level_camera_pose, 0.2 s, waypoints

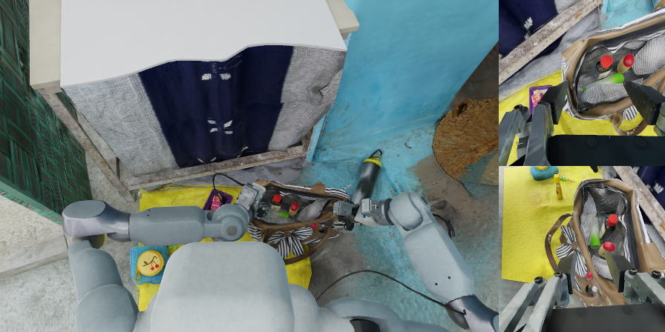R 246 1184 364, -63 76 17, 12 -11 99, 38. L 43 1194 425, 28 82 50, 87 0 -49, 69. Camera 1483, 1 91 42, 100 -1 0
R562796341437576517512489599038 L511799356528582550587500451069

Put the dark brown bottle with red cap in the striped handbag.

R562796341437576517512488599037 L511798357529582550587500451070
